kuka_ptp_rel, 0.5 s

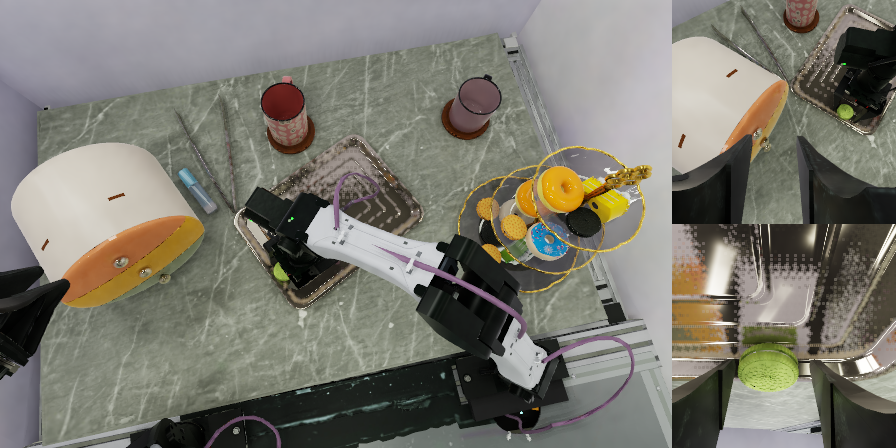R joints 48 131 101 -56 -9 112, 269 81 17, -7 15 -99, -90 -44 0, 58. L joints 25 63 91 -69 51 35, 251 294 375, 76 -49 -42, -54 -84 0, 34. Camera 148 3 761, 25 -5 -97, -20 -98 0

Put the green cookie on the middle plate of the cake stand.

R: PTP_REL {A1 0.03, A2 0.57, A3 1.09, A4 -1.18, A5 -0.06, A6 0.05}
R: GRIP(40.2)
L: GRIP(34.5)
